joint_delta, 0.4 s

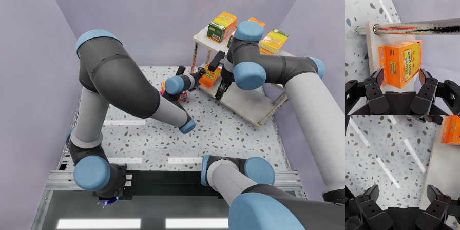R joints -186 -113 121 -98 -90 -63, 333 -207 263, 0 0 -100, 84 -55 0, 82. L joints -237 -58 119 -208 -78 -98, 522 -151 135, 62 -56 -55, 41 -37 84, 63. Camera -104 15 852, 48 0 -88, 0 -100 0

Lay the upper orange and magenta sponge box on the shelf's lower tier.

R500500500500500500501 L499496500501501499499
